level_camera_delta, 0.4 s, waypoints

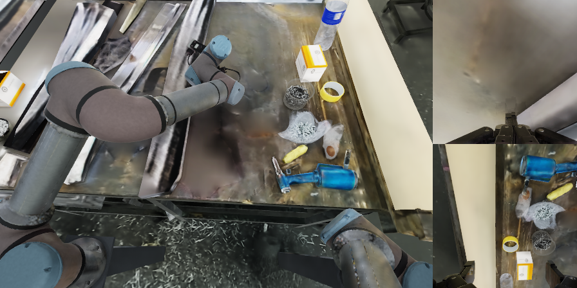R 510 324 277, 4 87 49, -100 2 4, 88. L -87 733 788, -31 77 56, -88 -1 -47, 0. Camera 760, -2 90 44, 100 2 0

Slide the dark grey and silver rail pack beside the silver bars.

L475496503501504500501
